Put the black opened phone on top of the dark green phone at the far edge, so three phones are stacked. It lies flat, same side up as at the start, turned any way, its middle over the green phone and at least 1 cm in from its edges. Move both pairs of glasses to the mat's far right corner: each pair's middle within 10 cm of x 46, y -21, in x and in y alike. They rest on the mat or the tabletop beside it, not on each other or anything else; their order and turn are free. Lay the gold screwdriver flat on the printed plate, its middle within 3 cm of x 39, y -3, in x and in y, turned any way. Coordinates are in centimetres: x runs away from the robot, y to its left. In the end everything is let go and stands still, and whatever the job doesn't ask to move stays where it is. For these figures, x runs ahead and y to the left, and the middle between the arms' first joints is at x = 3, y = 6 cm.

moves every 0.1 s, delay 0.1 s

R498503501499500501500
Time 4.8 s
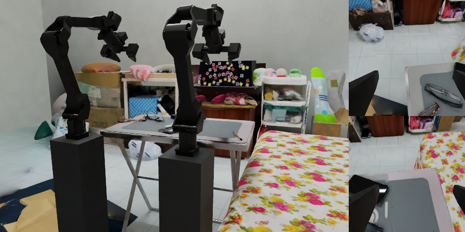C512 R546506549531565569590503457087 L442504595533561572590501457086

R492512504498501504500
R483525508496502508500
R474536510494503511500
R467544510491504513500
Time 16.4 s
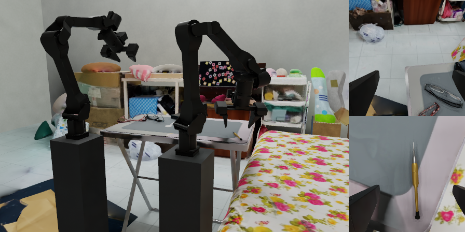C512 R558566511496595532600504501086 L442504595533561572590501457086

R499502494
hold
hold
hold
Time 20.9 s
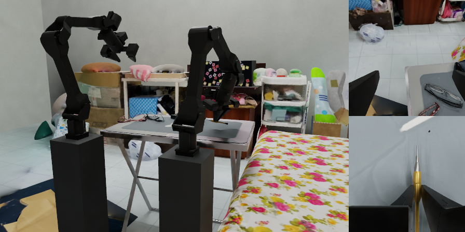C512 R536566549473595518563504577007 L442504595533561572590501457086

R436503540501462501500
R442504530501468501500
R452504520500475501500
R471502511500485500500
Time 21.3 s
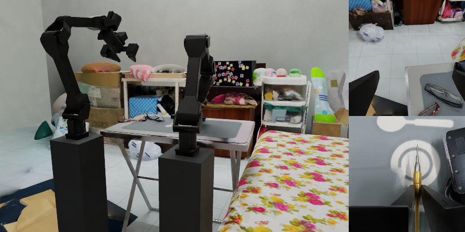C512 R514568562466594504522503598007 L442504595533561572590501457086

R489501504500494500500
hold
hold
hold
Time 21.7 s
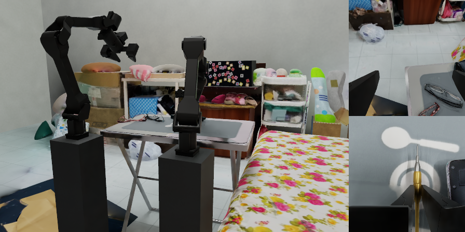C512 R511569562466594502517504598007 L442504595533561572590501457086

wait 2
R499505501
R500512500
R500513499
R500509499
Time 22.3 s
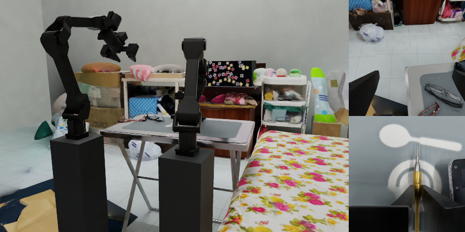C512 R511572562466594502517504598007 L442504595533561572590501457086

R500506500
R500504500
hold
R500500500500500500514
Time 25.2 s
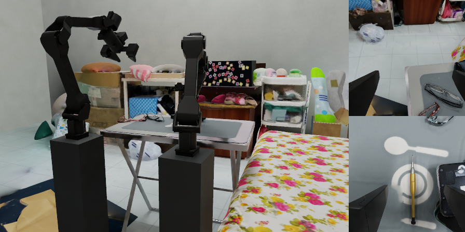C512 R510562564467594503520504598066 L442504595533561572590501457086

R487502514499511498500
R484501517499514497500
R481501519499516498500
R478501520500517498500
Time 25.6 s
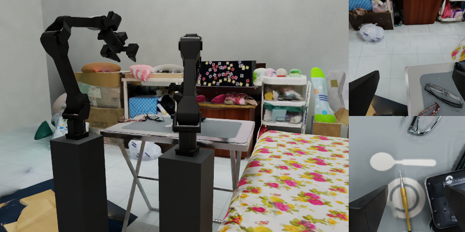C512 R502562571472596508541504591066 L442504595533561572590501457086

R475501520500518498500
R474500520501518499500
R473499519501518500500
R472499518501517501500
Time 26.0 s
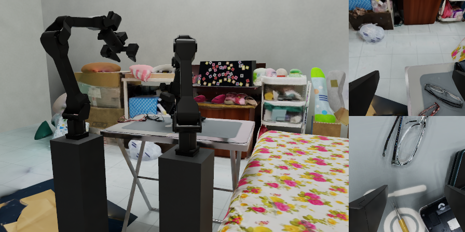C512 R492563579477596515562503579066 L442504595533561572590501457086

R473499516501517501500
R475499514502516502500
R477498512502513502500
R481499510502511502500
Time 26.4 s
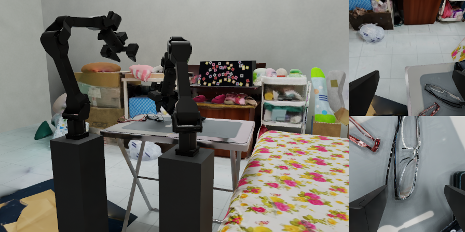C512 R482562584479596521575502566066 L442504595533561572590501457086

R485499507501508502500
R492500503500505501500
R497500501
hold
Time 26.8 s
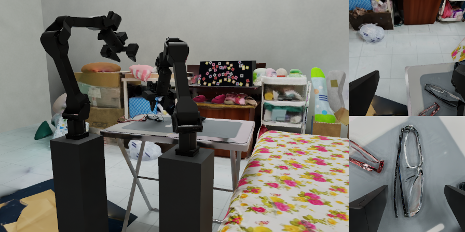C512 R478562586480595523580502560066 L442504595533561572590501457086

hold
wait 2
R496505500500500500495
R492508501500500500495
R493508501500500500493
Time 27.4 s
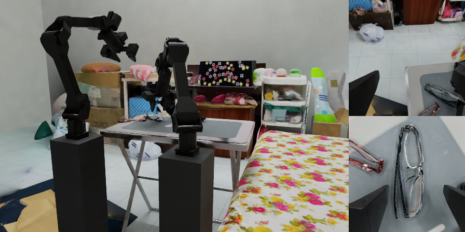C512 R477564586480595523580502560058 L442504595533561572590501457086

R496509502
R497512503
R497514503
R497514503
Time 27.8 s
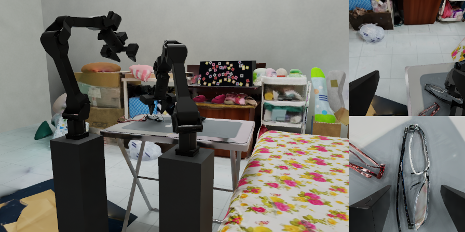C512 R476569587480595523580503560056 L442504595533561572590501457086

R497515503
R498510502
R499506502
R499505502
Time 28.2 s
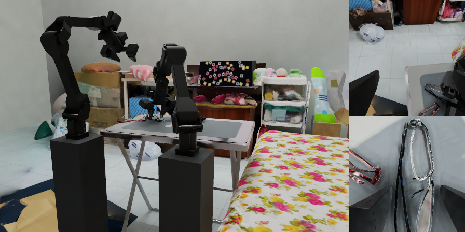C512 R475573588480595523580503560056 L442504595533561572590501457086

R499504502
R500503501
R500500501501500500495
R500500500500500500495
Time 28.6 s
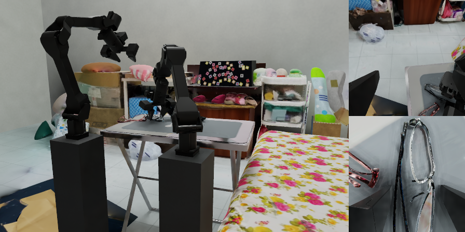C512 R475574588480595523580502560052 L442504595533561572590501457086

R499501500500500500492
R500500500500500500492
R500500500500500500492
R500501499500500500492
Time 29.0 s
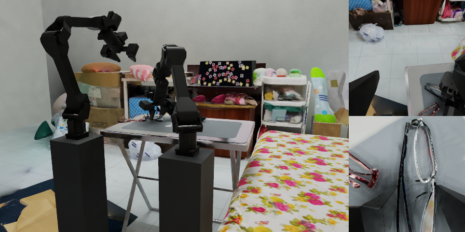C512 R475574588480595523580502560043 L442504595533561572590501457086

R500500500500500500495
R500501499500500500492
R500500500500500500495
R500500500500500500495
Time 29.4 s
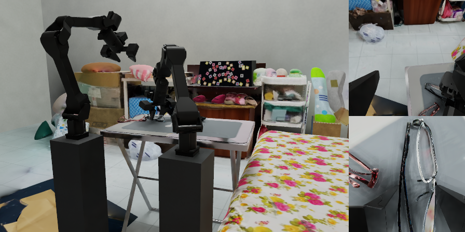C512 R475574588480595524580502560040 L442504595533561572590501457086

R500495501500500500506
R500491500
R500486501
R500484500
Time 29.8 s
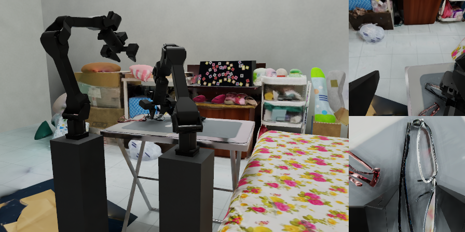C512 R475572588480595523580502560040 L442504595533561572590501457086

R500484500
R500484501
R500484501
R500484501
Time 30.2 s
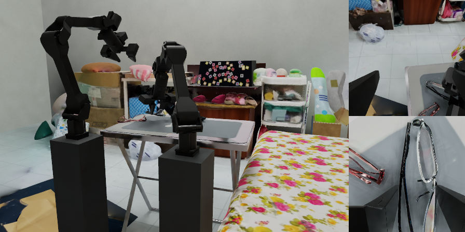C512 R475565588480595523580502560040 L442504595533561572590501457086

R500484500
R500485500
R500490500
R499495501
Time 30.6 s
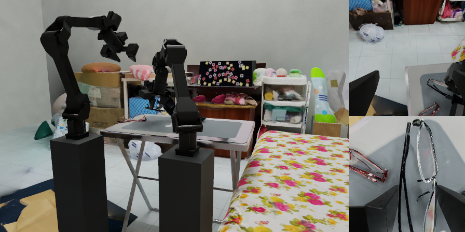C512 R475560588480595523580502560040 L442504595533561572590501457086

hold
hold
hold
hold
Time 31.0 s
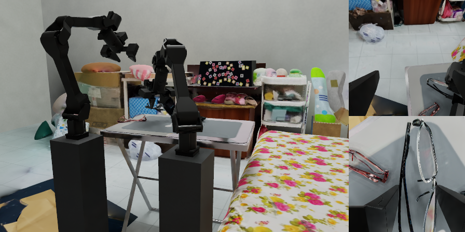C512 R475560589480595523580502560040 L442504595533561572590501457086

R508500501500502500500
R530501504500508500500
R559503505500516500500
R585504503500523500500
R603505495500528500500
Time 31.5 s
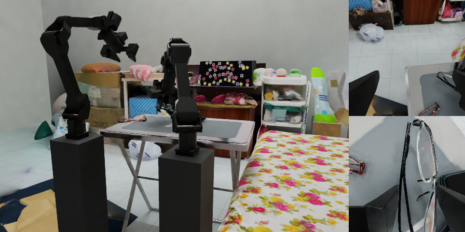C512 R500561590486595527592503539040 L442504595533561572590501457086

R615506483500532500500
R619507470500534499500
R615507458500535499500
R604506449500534500500
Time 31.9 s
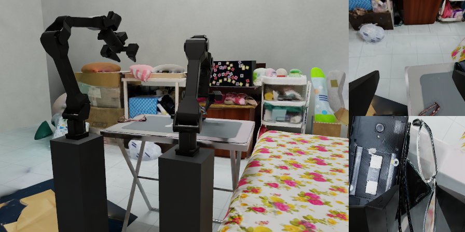C512 R542564580499595530600502498040 L442504595533561572590501457086

R589506445500531500500
R570506447501526500500
R550505456500519500500
R528503472500512500500
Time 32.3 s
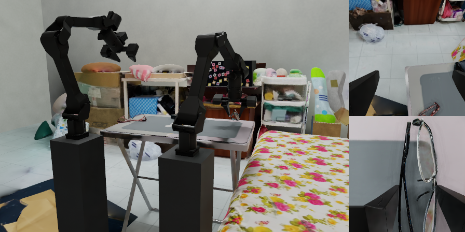C512 R572566558510595528592502460040 L442504595533561572590501457086

R510501489500505500500
hold
hold
hold
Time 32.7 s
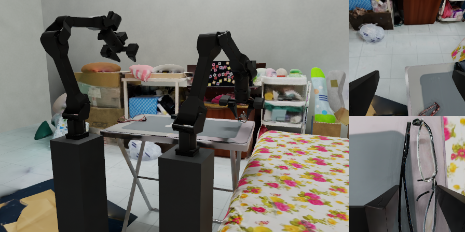C512 R574566557511595528591502458040 L442504595533561572590501457086

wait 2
R501505502
R502511504
R502514505
R502515504
R502512503
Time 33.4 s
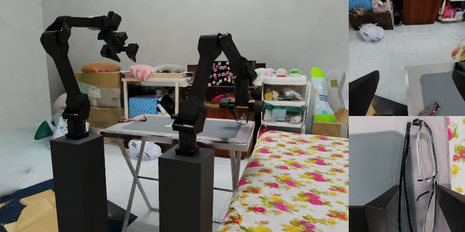C512 R574571558511595528591502458040 L442504595533561572590501457086

R501508502
R500506501
R500504500
R499503500
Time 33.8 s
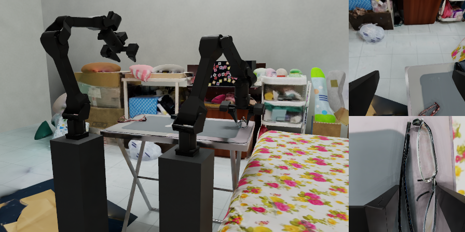C512 R574573559511595528591502458040 L442504595533561572590501457086

R500501500500500500519
R500500500500500500519
R500501499500500500509
hold
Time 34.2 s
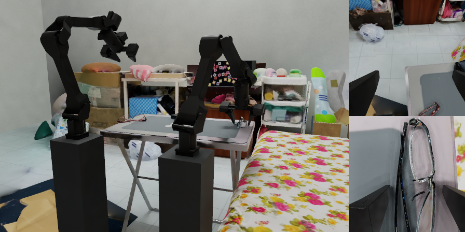C512 R574573559511595528591502458057 L442504595533561572590501457086

hold
hold
hold
R500494500
R500490500
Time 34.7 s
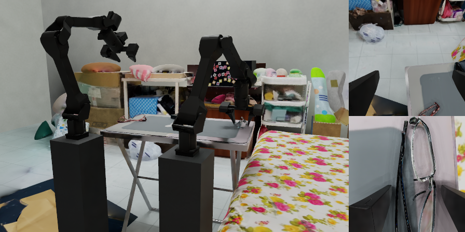C512 R574573559511595528591502458057 L442504595533561572590501457086

R500486499
R499486496
R498486495
R499491497
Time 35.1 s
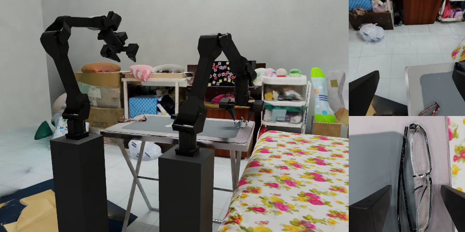C512 R574567558511595528591502458057 L442504595533561572590501457086

R499491497
R499488496
R498485496
R499491497
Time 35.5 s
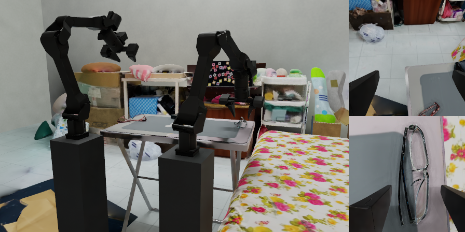C512 R573563556511595528591502458057 L442504595533561572590501457086

R500497499
hold
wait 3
R505495493500503500500
R519483473501510499500
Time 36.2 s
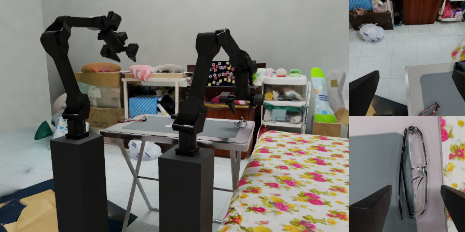C512 R573562556512595528590502457057 L442504595533561572590501457086

R534469445501520499500
R540457419501529499500
R535451402502535498500
R521453394502537498500
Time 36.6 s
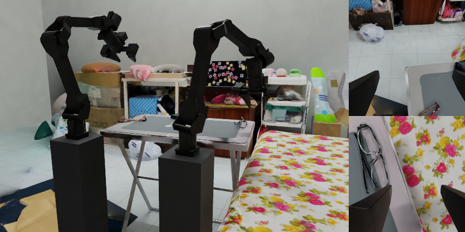C512 R588546528523594524570501428057 L442504595533561572590501457086

R506458396501536498500
R494465409501532498500
R488475431501525498500
R489487458500515499500
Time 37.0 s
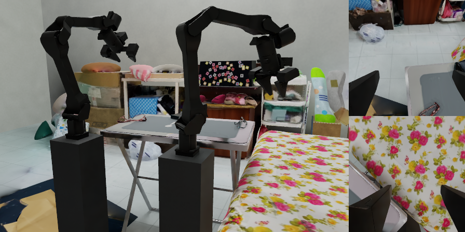C512 R588530491535593512531501405057 L442504595533561572590501457086

R495495483500506499500
R499499496
hold
hold
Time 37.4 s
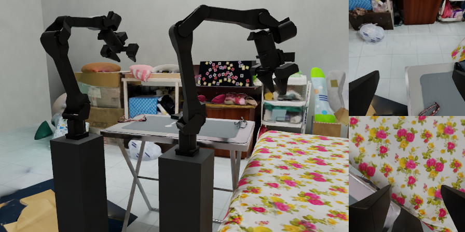C512 R587529487536593511527501404057 L442504595533561572590501457086

hold
L500503500500501501500
L501511501498504504500
L502523501496508508500
L502535500494512512500
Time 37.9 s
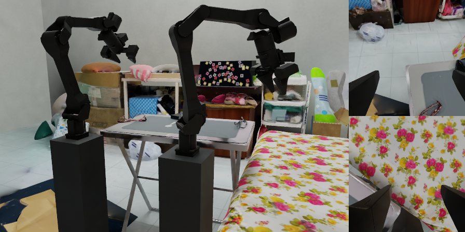C512 R587529487536593511527501404057 L442507595533565569588505453086

L502544498492516514500
L501550496491520515500
L500553493491522514500
L499555489490524513500
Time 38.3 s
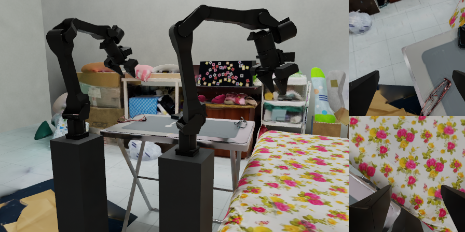C512 R587529487536593511527501404057 L442526594535579551571513431086

L497554485490525511500
L497550483490525508500
L497546481491523506500
L497541480491522503500
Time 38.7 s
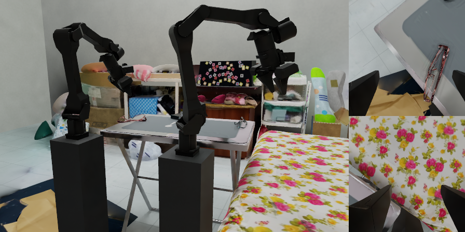C512 R587529487536593511527501404057 L440546588538589526542509410086

L497534480492519501500
L498526483494516500500
L499519487496512500500
L499511492498507499500
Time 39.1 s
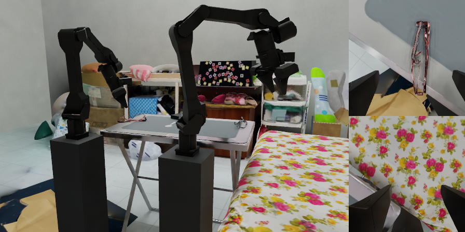C512 R587529487536593511527501404057 L439557581542590509520500402086

L499505496
hold
hold
hold
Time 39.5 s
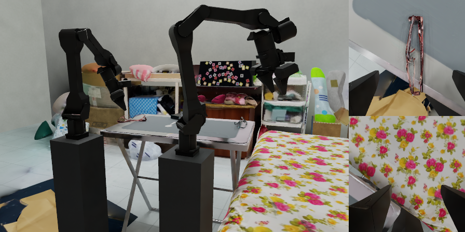C512 R587529487536593511527501404057 L439559580543590507518499402085

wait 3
L505504500500500500495
L508509501500500501495
L510511501500501500492
L510511501500501500492
L508510500500501500492
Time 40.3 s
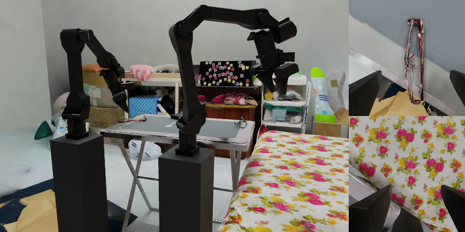C512 R587529487536593511527501404057 L443562581543590507517500401066

L506511500500500500492
L504513501500500500492
L504514501499500500493
L504515501
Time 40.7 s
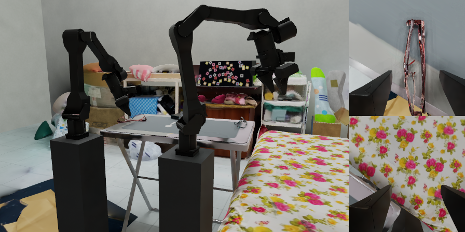C512 R587529487536593511527501404057 L445568581543590506517499401056

L504514501500500500495
L503509500500500500505
L502506500500500500492
L502506500500500501492
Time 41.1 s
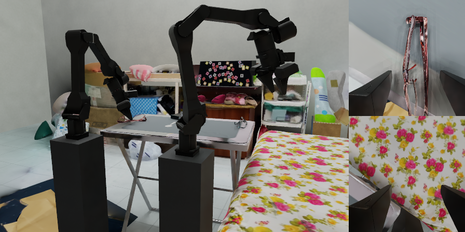C512 R587529487536593511527501404057 L446571581543590506517499401051

L501505501500500501492
L501503501500500500493
L500502500500499500495
L500501500500500500492
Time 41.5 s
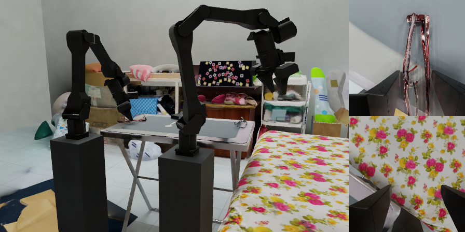C512 R587529487536593511527501404057 L446573581542590506517499401040

L500501499500500500492
L500500501500500500492
L500500500500500500492
L500499501501500500492
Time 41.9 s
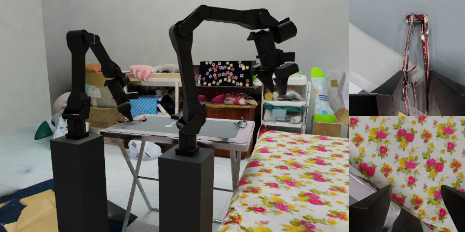C512 R587529487536593511527501404057 L446573581542590506517499401027

L500500500500500500492
L500500500500500500492
L500500500500500500492
L499500500500500500495
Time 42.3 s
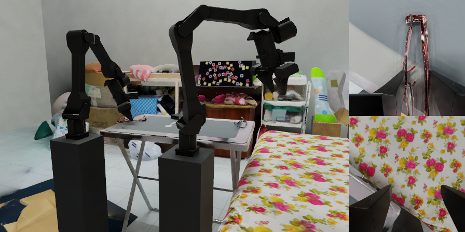C512 R587529487536593511527501404057 L446573581542590507517499401025

L500500500500500500506
L500495500
L500491500
L500487501
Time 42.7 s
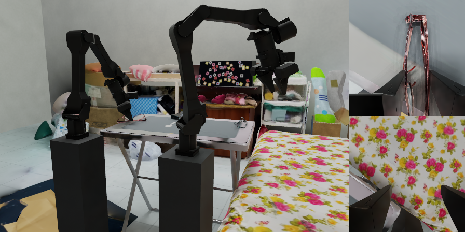C512 R587529487536593511527501404057 L446570581542590506517499401025

L500485501
L500484500
L500485500
L500484501
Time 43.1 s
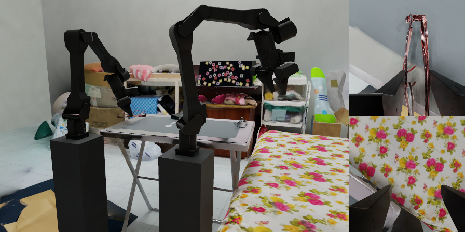C512 R587529487536593511527501404057 L446565581542590506517499401025

L500490501
L500496500
hold
hold
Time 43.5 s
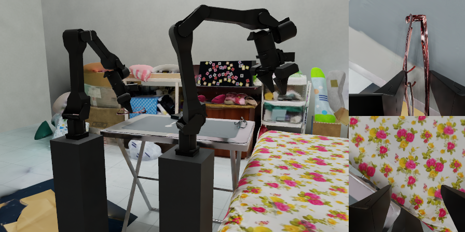C512 R587529487536593511527501404057 L447563581542590506517499401025

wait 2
L503499501
L509498505499499501500
L519496510499498502500
L530494513499496503500
L541493514499495504500
L551493513499494504500
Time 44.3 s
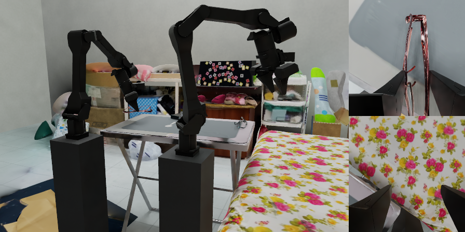C512 R587529487536593511527501404057 L460561586537592507522498402025

L560494510499493504500
L569495504500493503500
L576497496501492502500
L580498488501491501500
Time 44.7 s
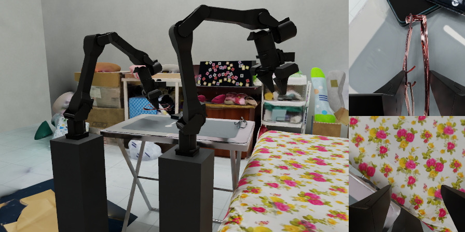C512 R587529487536593511527501404057 L485559588533594510530500405025

L581500479501491500500
L579501470502492499500
L575503462502492498500
L569504457502492497500
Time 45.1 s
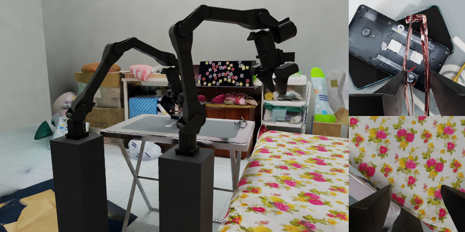C512 R587529487536593511527501404057 L520561574532593517542503409025

L559505456501493496500
L549504457501494496500
L538503462501495496500
L527504470501496497500
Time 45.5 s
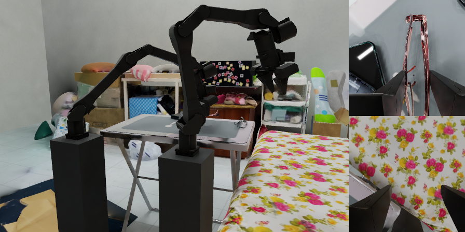C512 R587529487536593511527501404057 L538563557535591522549502413025

L515503483500497499500
L506501494
hold
hold
